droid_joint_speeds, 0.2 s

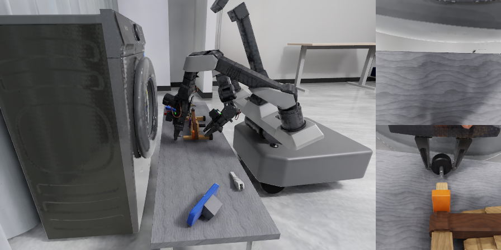R joints 71 159 -107 14 -67 57, 239 91 342, 70 -16 -69, -7 -99 15, 32. L joints -35 136 -85 3 14 -25, 391 76 326, 26 -10 -96, -6 -99 9, 33. Camera 451 1023 770, -12 -92 -37, -99 13 -1

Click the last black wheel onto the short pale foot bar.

[-0.08, 0.03, 0.05, -0.23, 0.03, -0.18, 0.64, 0.00, 0.00, 0.00, 0.00, 0.00, 0.00, 1.00]
